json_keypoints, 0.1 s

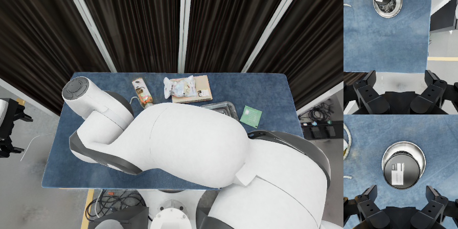R 409 239 147, 0 2 -100, -98 18 0, 85. L 331 444 330, 2 -2 -100, -100 -1 -2, 85. Camera 187 -10 854, 38 2 -92, 2 -100 -2
{"right": {"points": [409.6, 237.0, 266.7, 461.0, 229.7, 146.5, 357.8, 248.4, 147.0]}, "left": {"points": [328.5, 446.3, 449.5, 278.5, 443.5, 328.4, 383.5, 444.9, 330.6]}}

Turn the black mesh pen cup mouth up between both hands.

{"right": {"points": [415.2, 251.5, 256.5, 466.5, 241.1, 136.5, 363.5, 261.5, 136.6]}, "left": {"points": [328.5, 446.5, 449.5, 278.6, 443.6, 328.5, 383.6, 444.9, 330.7]}}
